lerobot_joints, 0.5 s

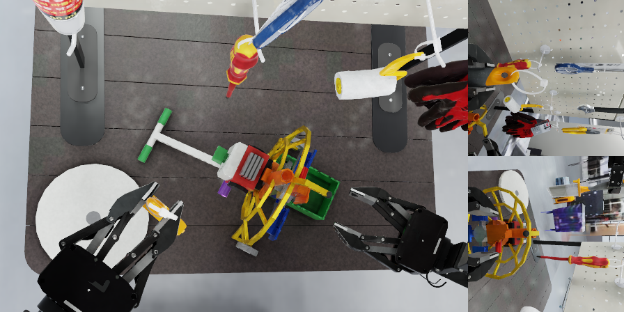R joints -16 -52 45 -107 -40 10 21, 445 -77 218, 44 83 -34, 89 -46 0, 48. L joints 18 48 8 -133 50 26 -12, 453 194 380, 76 -63 -17, -64 -77 1, 23. Camera 446 212 856, 12 -19 -98, -1 -98 19
{"right_j1.pos": -15.7, "right_j2.pos": -52.2, "right_j3.pos": 45.3, "right_j4.pos": -107.0, "right_j5.pos": -40.5, "right_j6.pos": 9.7, "right_j7.pos": 21.3, "right_grip.pos": 45, "left_j1.pos": 17.7, "left_j2.pos": 48.5, "left_j3.pos": 7.7, "left_j4.pos": -133.1, "left_j5.pos": 49.5, "left_j6.pos": 25.9, "left_j7.pos": -12.5, "left_grip.pos": 21}

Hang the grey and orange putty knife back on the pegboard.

{"right_j1.pos": -15.7, "right_j2.pos": -52.2, "right_j3.pos": 45.3, "right_j4.pos": -106.9, "right_j5.pos": -40.3, "right_j6.pos": 9.8, "right_j7.pos": 21.3, "right_grip.pos": 45, "left_j1.pos": 8.3, "left_j2.pos": 38.9, "left_j3.pos": 1.5, "left_j4.pos": -121.4, "left_j5.pos": 42.5, "left_j6.pos": 26.7, "left_j7.pos": 4.4, "left_grip.pos": 0}
